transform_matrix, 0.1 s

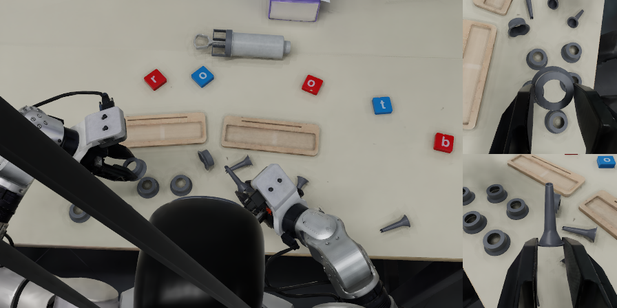R 248 -31 77, 54 69 -47, 78 -63 -4, 20. L 259 153 122, 5 -70 -72, -96 -24 17, 32. Camera -77 -31 955, 40 3 -91, 7 -100 0
right matrix: 0.325 0.776 0.541 0.248 0.347 -0.630 0.695 -0.031 0.880 -0.038 -0.474 0.077; gripper: 0.020
left matrix: 0.288 -0.956 0.048 0.259 -0.678 -0.239 -0.695 0.153 0.676 0.168 -0.717 0.122; gripper: 0.032

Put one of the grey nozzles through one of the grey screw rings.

right matrix: 0.237 0.794 0.560 0.249 0.262 -0.607 0.750 -0.002 0.935 -0.031 -0.352 0.084; gripper: 0.009
left matrix: 0.291 -0.957 -0.008 0.261 -0.655 -0.193 -0.731 0.131 0.698 0.217 -0.683 0.131; gripper: 0.020
